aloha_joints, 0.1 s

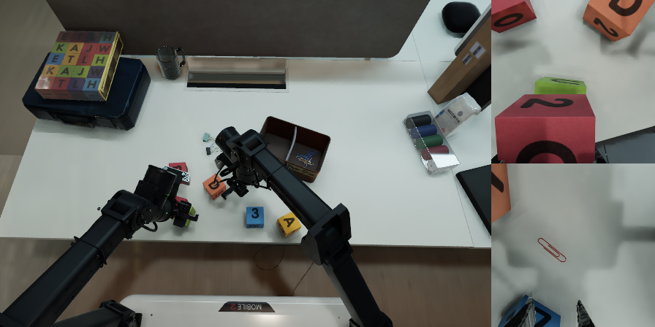R joints 41 141 135 -83 1 -3, 368 6 65, 0 0 -100, 69 -72 -1, 27. L joints -22 77 58 -50 -3 -4, 284 196 117, 31 -9 -95, -29 -96 0, 44. Camera 55 -1 895, 42 2 -91, 3 -100 0
[-0.392, 1.351, 1.017, -0.864, -0.051, -0.072, 0.50, 0.709, 2.463, 2.362, -1.445, 0.025, -0.060, 0.30]

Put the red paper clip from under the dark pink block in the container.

[-0.391, 1.351, 1.017, -0.863, -0.050, -0.071, 0.45, 0.719, 2.481, 2.356, -1.433, 0.029, -0.036, 0.32]
